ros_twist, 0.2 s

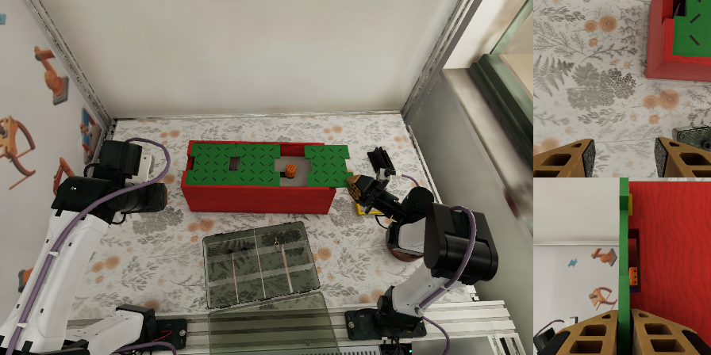R 347 -247 150, 66 75 -1, -1 0 -100, 6. L 268 269 238, 48 0 -87, 0 -100 0, 40. Camera -102 16 879, 54 -3 -84, -5 -100 1

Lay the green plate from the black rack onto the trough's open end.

right_twist: {linear: {x: 0.001, y: 0.024, z: 0.000}, angular: {x: 0.00, y: 0.00, z: 0.00}}
right_gripper: {position: 0.000}
left_twist: {linear: {x: 0.000, y: 0.000, z: 0.000}, angular: {x: 0.00, y: 0.00, z: 0.00}}
left_gripper: {position: 0.040}
